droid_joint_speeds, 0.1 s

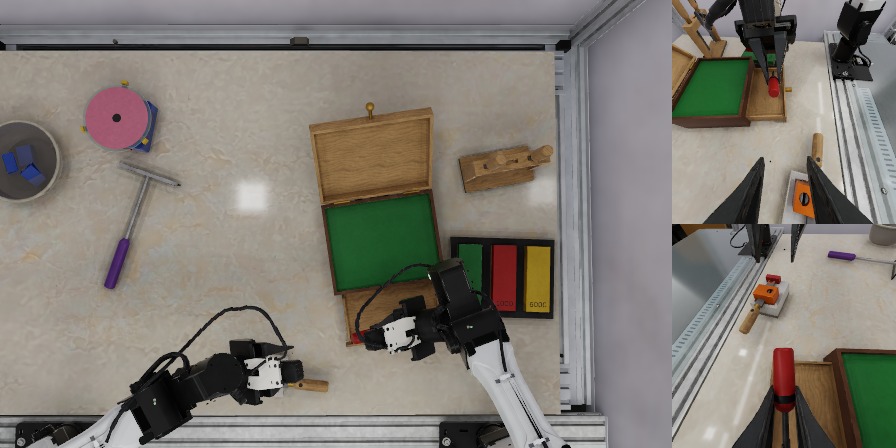R joints 21 90 52 -42 -52 -76, 215 -177 103, -19 78 -60, 98 20 -4, 20. L joints -62 93 60 -7 17 13, 173 -21 151, 10 -79 -61, -99 -13 1, 42. Camera 355 -94 1230, 5 -1 -100, 0 -100 1

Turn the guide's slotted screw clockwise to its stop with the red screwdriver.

[0.01, 0.00, -0.05, 0.11, -0.17, 0.06, 1.00, -0.06, 0.20, 0.17, 0.12, -0.11, -0.11, 0.57]
